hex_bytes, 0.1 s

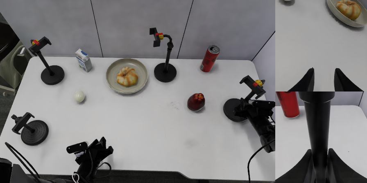R 444 748 392, 1 40 91, 100 1 -1, 16. L -149 756 223, 12 55 83, 89 -43 15, 23. Camera 846, -1 86 51, 100 1 0

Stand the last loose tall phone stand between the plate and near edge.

86B7A677481A7E57EEFFF800800800800800800C85
